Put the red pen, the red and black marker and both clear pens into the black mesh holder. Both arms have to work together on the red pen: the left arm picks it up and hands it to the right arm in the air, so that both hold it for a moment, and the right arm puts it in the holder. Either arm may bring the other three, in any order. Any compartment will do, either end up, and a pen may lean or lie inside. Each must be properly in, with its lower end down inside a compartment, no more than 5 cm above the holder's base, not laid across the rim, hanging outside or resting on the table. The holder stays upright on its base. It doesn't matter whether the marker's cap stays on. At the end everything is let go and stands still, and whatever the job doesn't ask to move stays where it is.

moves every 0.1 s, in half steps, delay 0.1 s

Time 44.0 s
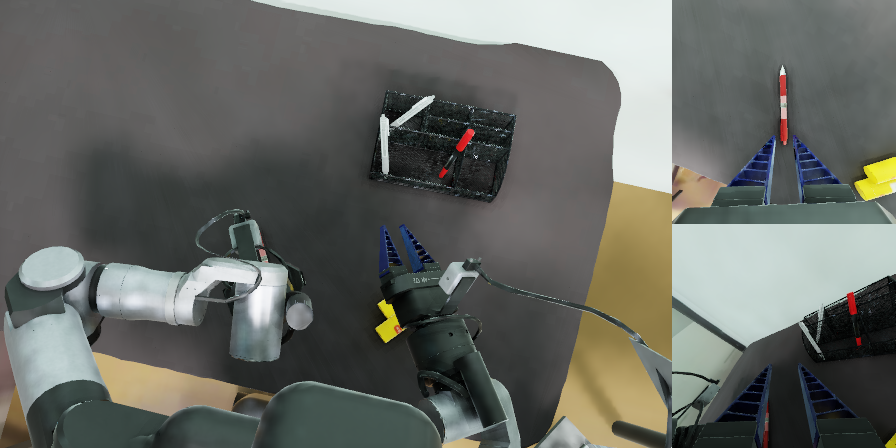C581 R517776295472517595577563511039e551754163 L466808276494597524596500527028e406738265

R499504497
hold
hold
hold
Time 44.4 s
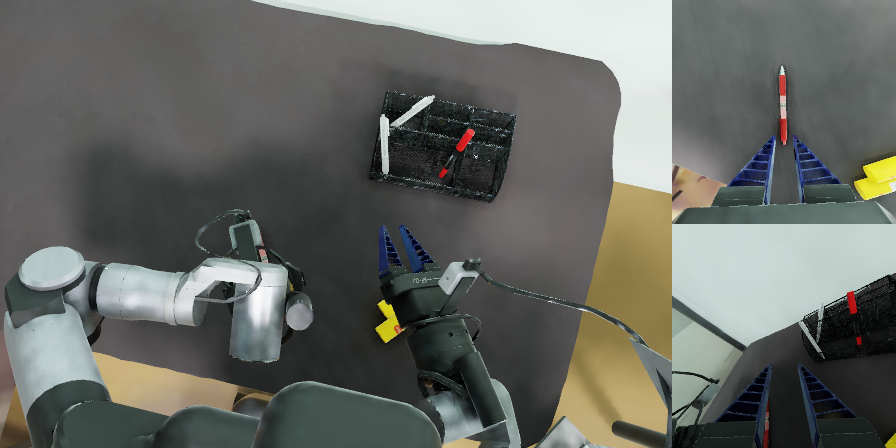C581 R516776294472517594577563511039e551754163 L466808276494597525596499527028e406738265

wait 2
L501510503499498502500
L500520506
L500536506
L497546507e500496504
L497544501e502496505
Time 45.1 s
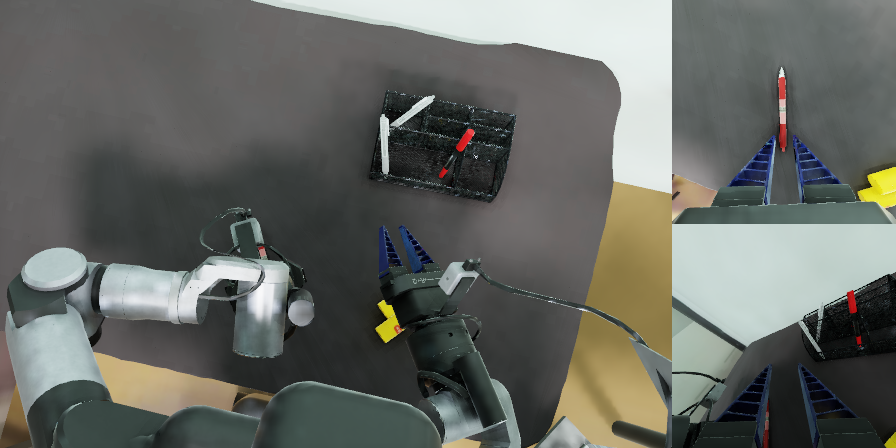C581 R516776294472517594577563511039e551754163 L466814277494597524596500527028e406739265

L496532505
L497522501
L499516497
L501510498500500500472
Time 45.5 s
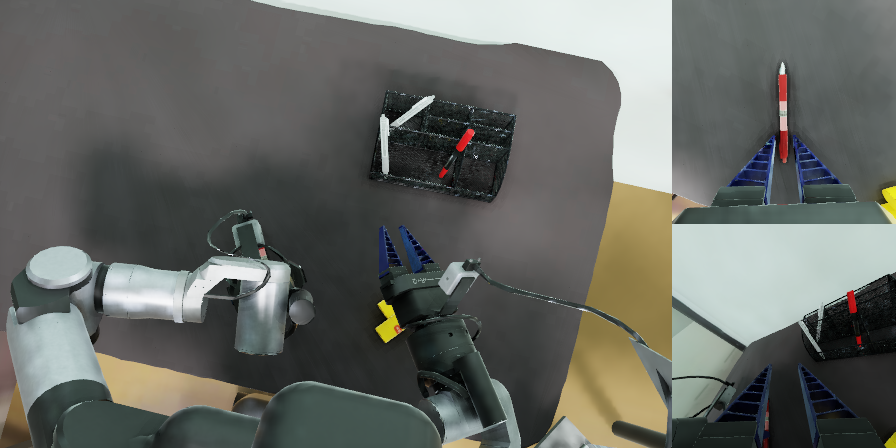C581 R516776294472517594577563511039e551754163 L466819278493597525596500528028e406739265

L501504498500500500472
L501502498500500500486
L501502498500500500489
L499502497500500500489
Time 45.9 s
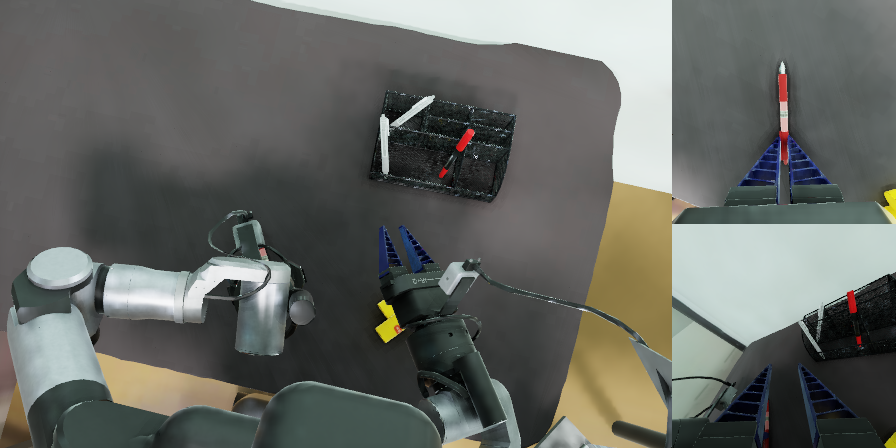C581 R516776294472517594577563511039e551754163 L466819278493597525596500528012e406739265

L499502497500500500489
L506490500503504499490
L512476503506510496490
L522468509511518494490e497478518
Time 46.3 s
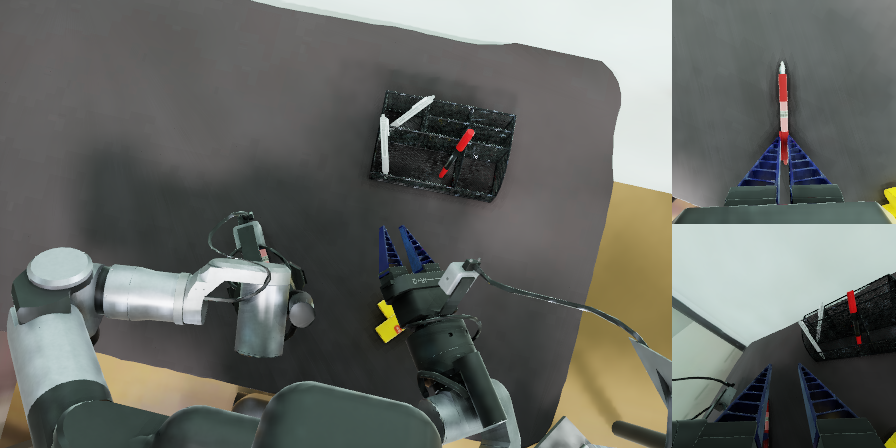C581 R516776294472517594577563511039e551754163 L466818278494596526597499526012e406739265

L526468515514522493490e498476521
L527472513514520493490
L523476512511516494490
L514486508506508496490
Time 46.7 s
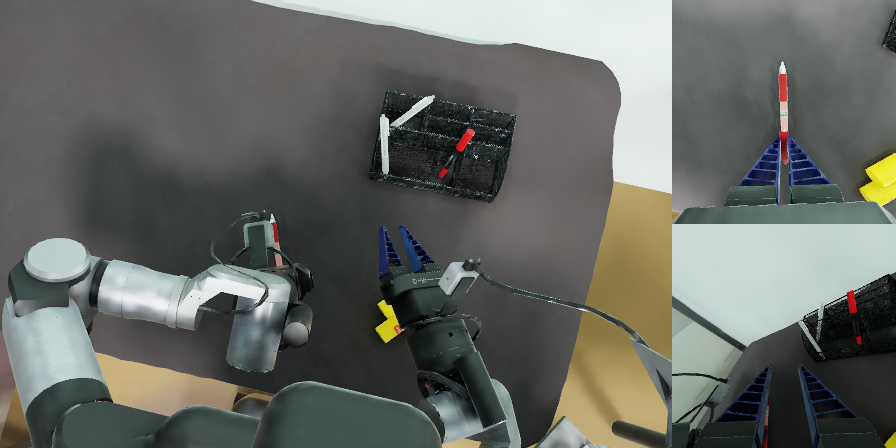C581 R516776294472517594577563511039e551754163 L472812280504594535599492511012e406736268

L504492506
L499496502
L500498504
L499498504
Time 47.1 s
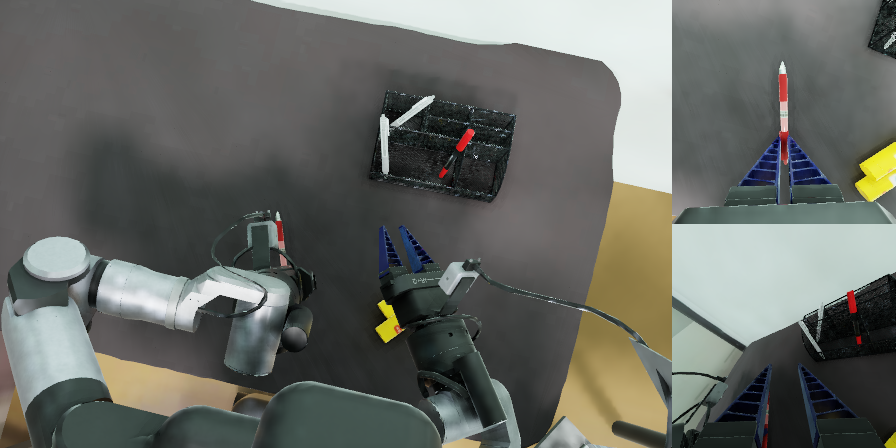C581 R516776294472517594577563511039e551754163 L473811280505593536599491510012e406735268

L499498504
hold
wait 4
L515496506503506499490
L528492511505510498490
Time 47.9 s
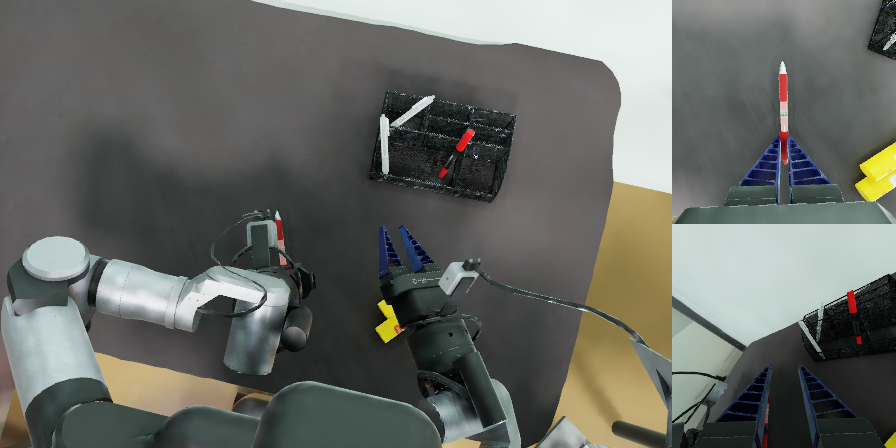C581 R516776294472517594577563511039e551754163 L473811281505593537599491509012e406735268

L536490512511518494490
L533490513516526491490
L529488507517530490490
L529484507517530490490
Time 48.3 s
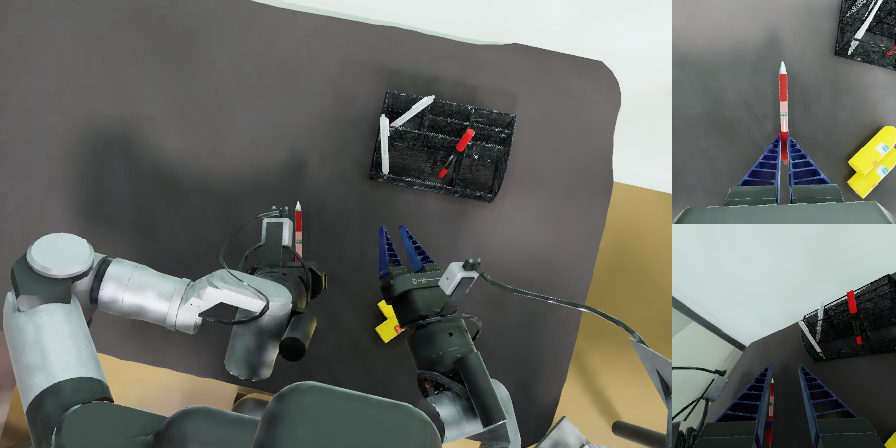C581 R516776294472517594577563511039e551754163 L480808285518587545598485490012e406734269

L527484507517528490490
L529484507517528490490
L526484506516528491490
L527482507516530491490
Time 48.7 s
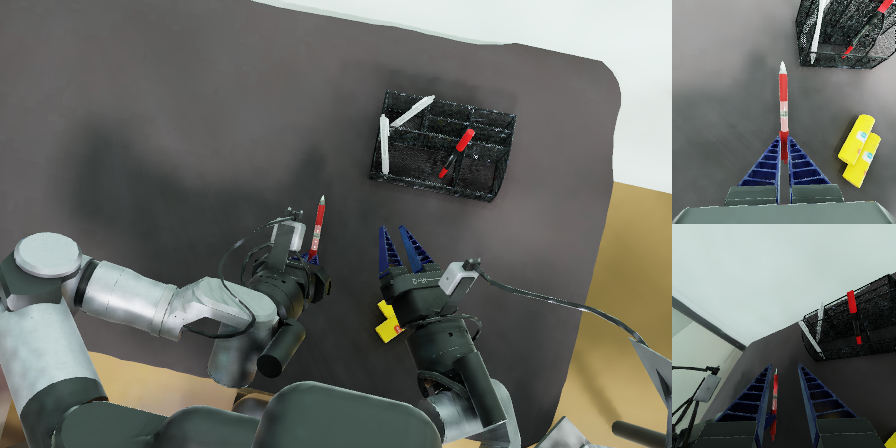C581 R516776294472517594577563511039e551754163 L487804287534579551593480468012e401731269

L527482507517530490490
L526482506517528490490e475494488
L524484505516528491490e475494488
L525486508516528491490
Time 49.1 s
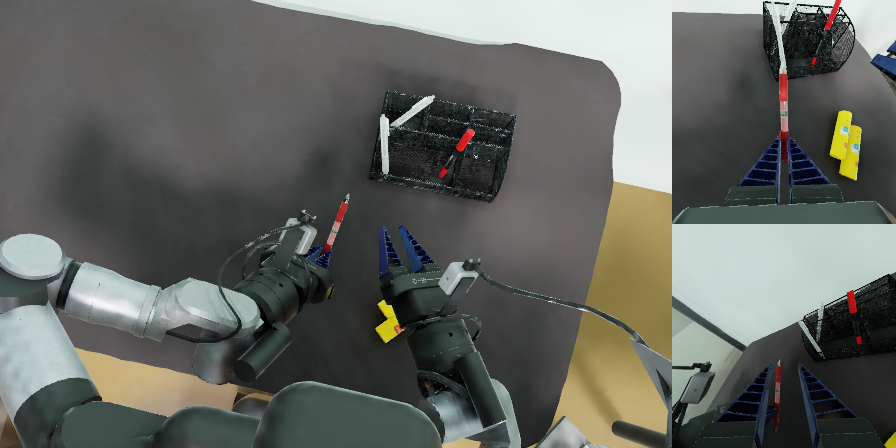C581 R516776294472517594577563511039e551754163 L493799289552568551581479446012e397728268

L523486512518526492490
L522486509519526490490
L522486509517528490490
L520490510516528493490
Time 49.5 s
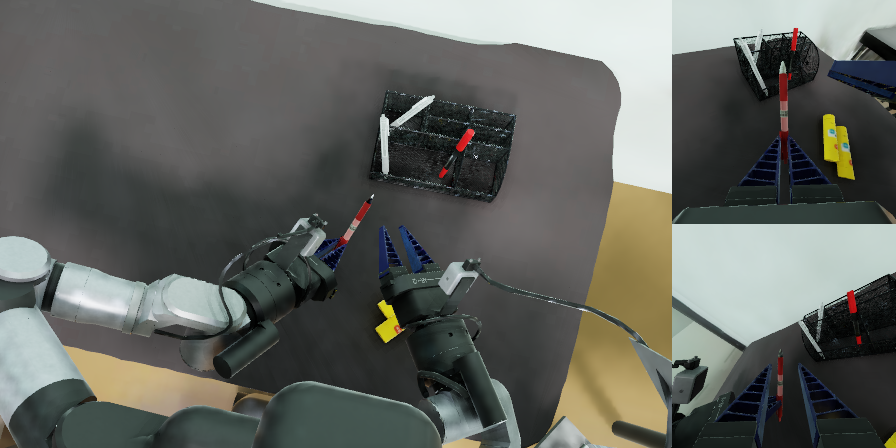C581 R516776294472517594577563511039e551754163 L499795290567557548566482428012e393726267

L521488513516524493490
L521486513516522493490
L517488511510514496490
L513492510505506498490
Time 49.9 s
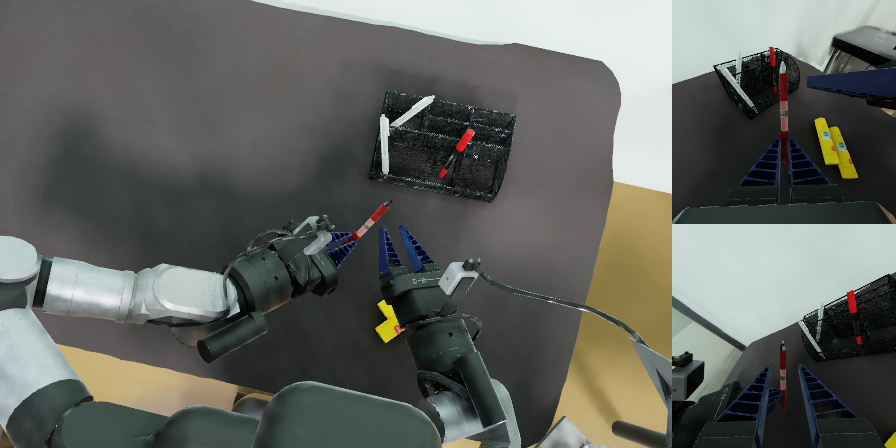C581 R516776294472517594577563511039e551754163 L503792292577549542554487417012e392724267

L510494506
L506498502
hold
hold
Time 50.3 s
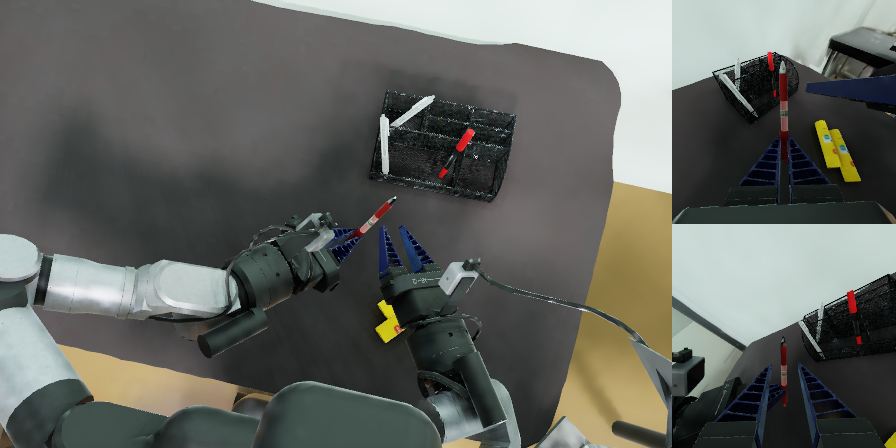C581 R516776294472517594577563511039e551754164 L505791293578548541552488416012e392724268

hold
R496500511
R494502521
R490502535501502503500
R487504542
R489502532
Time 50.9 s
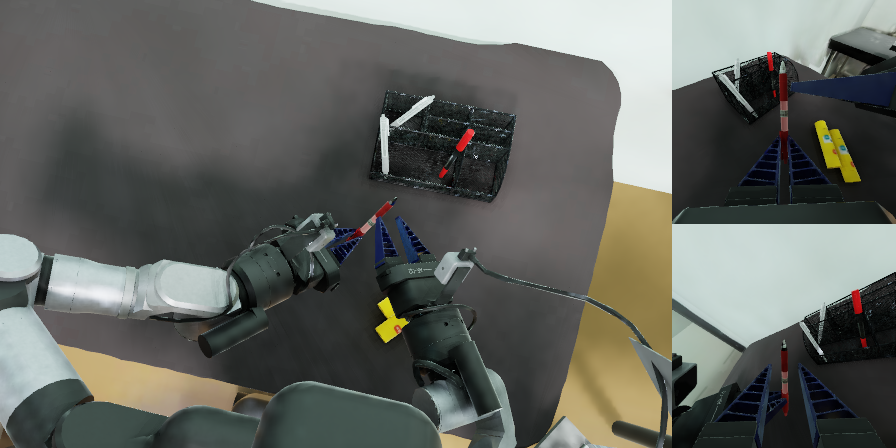C581 R514777300472517595577563511039e549756168 L505791293578548541552488416012e392724268

R496500522
R500502511500500500461
R500500506500500500461e508502507
R501498503500500500476
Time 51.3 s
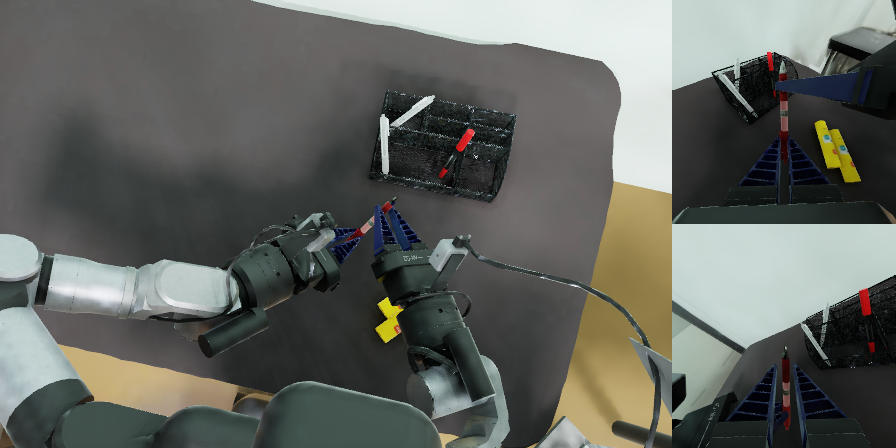C581 R514778303473518595576564510010e547758171 L505791293578548541552488416012e392724268

R499496502503500499490
R499498502502500501490
R500498500500500500491
hold
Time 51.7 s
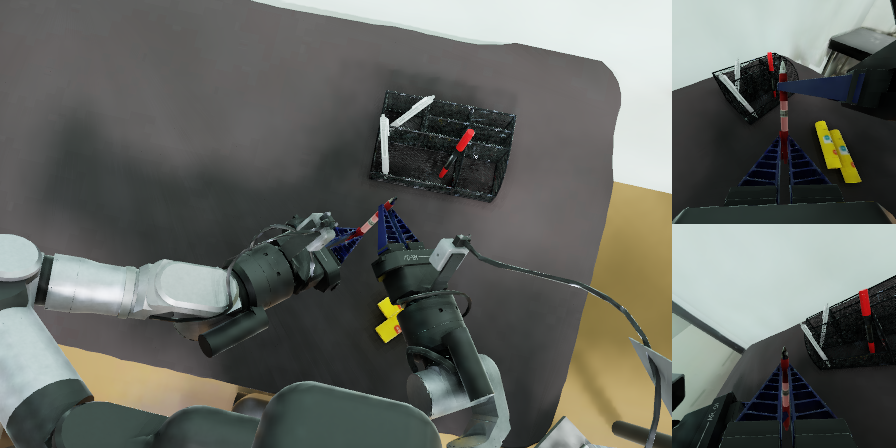C581 R514777303473517595577563511010e548758171 L505791293578548541552488416012e393724268

hold
L500500500497500501519
L500500500498500499519
L500500500500500500514
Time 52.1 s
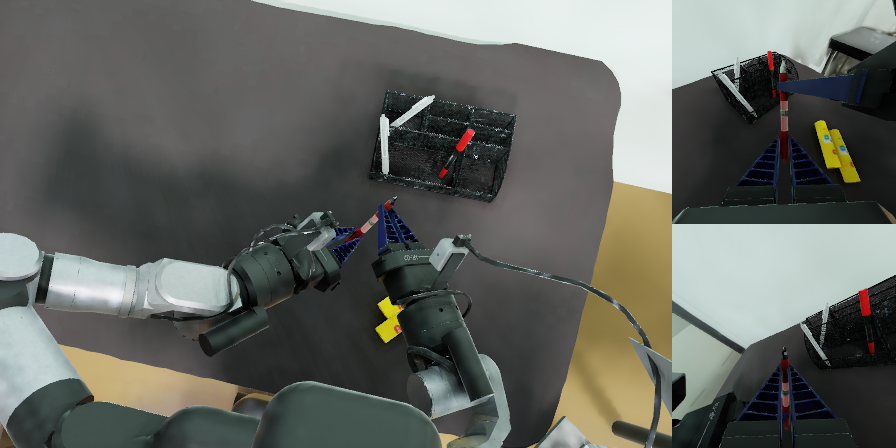C581 R514777303472517595577563511010e548758171 L505791293578548541552487416022e393724268

L497504501
L497500501
L500498500
hold
